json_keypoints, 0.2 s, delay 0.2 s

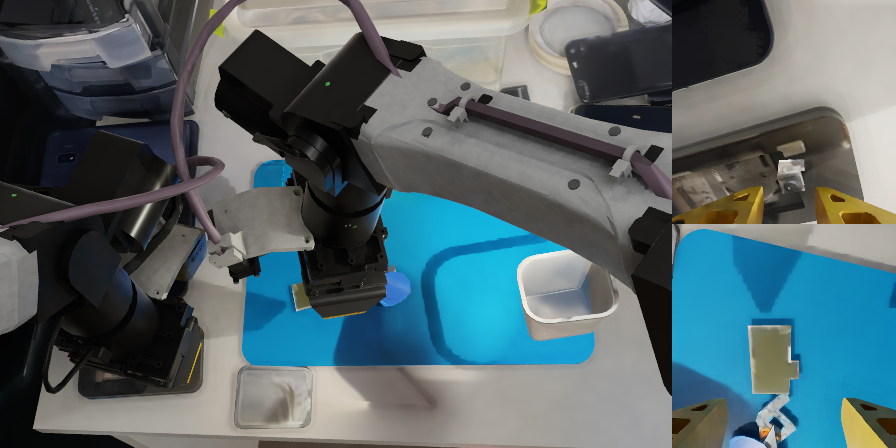R 264 109 45, -7 24 -97, 96 27 0, 54. L 185 253 26, -1 1 -100, -21 -98 -1, 23. Camera -1 -2 702, 41 15 -90, 6 -99 -13
{"right": {"points": [272.1, 80.1, 160.8, 228.3, 99.1, 44.6, 299.8, 119.0, 44.6]}, "left": {"points": [186.6, 252.0, 146.1, 180.8, 231.9, 26.0, 189.9, 274.2, 26.3]}}

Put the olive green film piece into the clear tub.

{"right": {"points": [272.0, 80.0, 160.8, 228.8, 99.2, 44.5, 299.4, 118.9, 44.6]}, "left": {"points": [178.3, 264.9, 183.8, 193.7, 239.2, 65.6, 201.3, 282.8, 65.4]}}
